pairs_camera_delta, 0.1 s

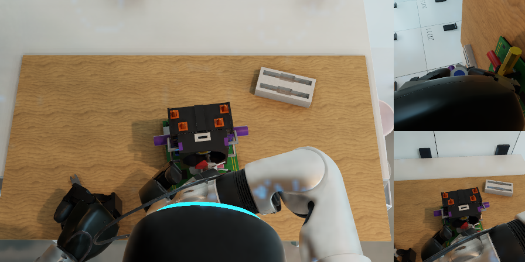R 21 72 783, 76 -47 44, -27 39 88, 22, tips -30 70 134, -29 99 126, -56 40 57. L -191 121 857, -38 -40 83, 88 -45 18, 16, tips 0 71 130, 4 94 132, 43 42 57. Camera 859, -1 -38 -92

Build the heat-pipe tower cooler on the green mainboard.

R: position x=-1 y=-1 z=-1 rotation rx=+0.2 ry=-0.3 rz=-0.4 grip=-22 thumb thumb_x=+0 thumb_y=+0 thumb_z=+0 index index_x=+0 index_y=+0 index_z=+0 middle middle_x=+0 middle_y=+0 middle_z=+0 | L: grip=-16 index index_x=+0 index_y=+0 index_z=+0
